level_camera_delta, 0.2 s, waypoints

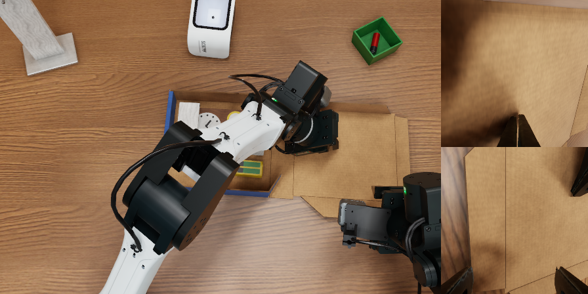R 241 844 175, -17 85 50, 5 -50 86, 59. L 186 891 307, 66 75 -3, 75 -66 -4, 0. Camera 905, -4 95 32, 100 4 0

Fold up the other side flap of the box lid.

R504529502502504498501 L493512499501499505500
